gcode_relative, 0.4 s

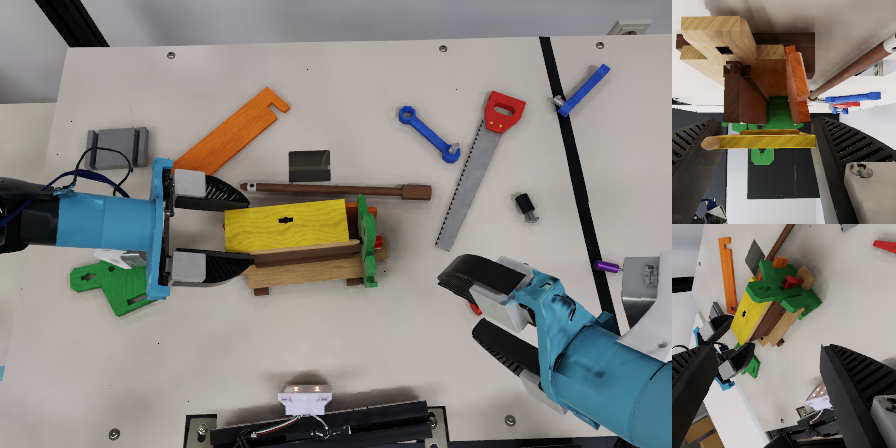R 174 -154 204, 54 48 -69, -50 -48 -72, 73. L 295 77 75, 6 -87 -49, 100 7 -1, 60. Camera 105 -31 619, 34 -1 -94, -3 -100 0

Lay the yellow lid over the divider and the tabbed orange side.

T1 G91 G1 X0.0 Y0.0 Z0.0 A0.0 B0.0 C0.0 S73.0
T2 G91 G1 X0.1 Y0.0 Z-0.5 A-0.1 B0.0 C-0.1 S18.4
